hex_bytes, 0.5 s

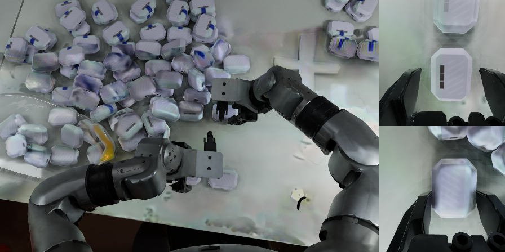R 89 715 245, -39 92 2, 9 2 100, 43. L 0 705 114, 32 95 -2, -11 1 -99, 59. Camera 732, 0 96 29, 100 0 0

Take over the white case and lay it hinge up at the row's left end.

8377C37268B1A528C7FFF83F7C271B81DA8E794442
